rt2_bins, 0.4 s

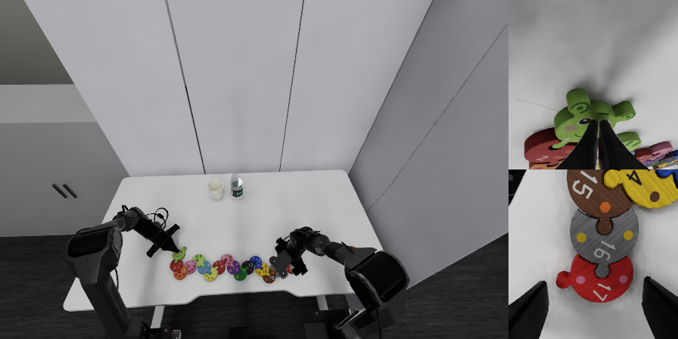R 227 -164 35, 1 11 -99, 83 55 7, 68. L 303 268 27, -19 -51 -84, 67 -69 27, 0. Camera -81 -15 880, 69 -4 -72, -5 -100 1

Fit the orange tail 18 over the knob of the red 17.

0 131 116 134 132 129 74 84 128 128 128 128 128 128 255
